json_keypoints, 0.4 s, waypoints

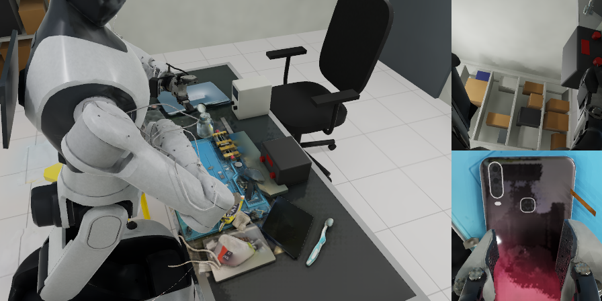R 200 68 21, 18 34 -92, 88 -48 -1, 52. L 297 191 242, 34 -94 9, -17 -16 -97, 94. Camera 64 -855 909, 25 71 -66, 95 -33 0
{"right": {"points": [178.4, 27.5, 131.5, 168.0, 85.3, 20.8, 231.1, 50.7, 20.2]}, "left": {"points": [256.7, 303.2, 230.2, 288.0, 181.8, 185.9, 306.9, 199.9, 297.2]}}

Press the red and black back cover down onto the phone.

{"right": {"points": [181.6, 24.9, 138.0, 169.3, 83.3, 28.2, 231.0, 49.8, 25.9]}, "left": {"points": [256.7, 303.1, 230.1, 287.9, 181.6, 185.6, 307.0, 199.9, 297.4]}}
